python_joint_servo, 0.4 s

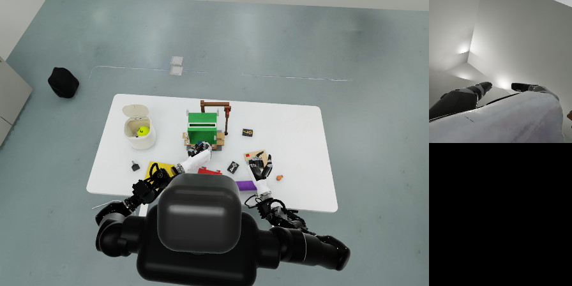R joints 2 -39 36 108 85 38 -3, 392 -251 117, 85 -47 24, 53 77 -34, 27, tips -25 135 201, -32 179 214, -39 127 163, -60 130 156, -82 134 150. L joints -17 12 -50 -96 -126 6 -10, 440 37 79, 88 3 -48, 3 -100 -1, 34, tips 28 110 189, 30 181 200, 37 127 148, 58 132 141, 79 136 135. Camera -81 -48 1099, 47 2 -88, 4 -100 -1
right.servo_j([0.027, -0.684, 0.627, 1.878, 1.486, 0.669, -0.055])
right.gripper.move(0.027)
right.move_thumb(-0.025, 0.135, 0.201)
right.move_index(-0.032, 0.179, 0.214)
right.move_middle(-0.039, 0.127, 0.163)
right.move_ring(-0.060, 0.130, 0.156)
right.move_little(-0.082, 0.134, 0.150)
left.servo_j([-0.305, 0.213, -0.866, -1.678, -2.195, 0.108, -0.171])
left.gripper.move(0.034)
left.move_thumb(0.028, 0.110, 0.189)
left.move_index(0.030, 0.181, 0.200)
left.move_middle(0.037, 0.127, 0.148)
left.move_ring(0.058, 0.132, 0.141)
left.move_little(0.079, 0.136, 0.135)

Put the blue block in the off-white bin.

right.gripper.move(0.031)
right.move_thumb(-0.025, 0.135, 0.200)
right.move_index(-0.032, 0.178, 0.214)
left.servo_j([-0.270, 0.291, -0.799, -1.720, -1.995, 0.103, -0.095])
left.gripper.move(0.021)
